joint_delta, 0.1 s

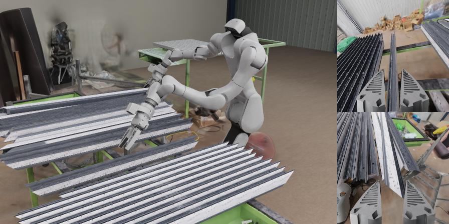R joints -102 -62 49 -46 13 -16 59, 269 -853 178, 57 -15 -81, -5 -99 15, 87. L joints 45 -15 9 -91 -15 71 51, 691 180 220, 64 35 -68, 25 -94 -24, 61. Camera 1019 1682 955, -33 -88 -34, -94 35 0

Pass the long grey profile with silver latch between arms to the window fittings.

R559472458579500538528501 L500500500500500500500502
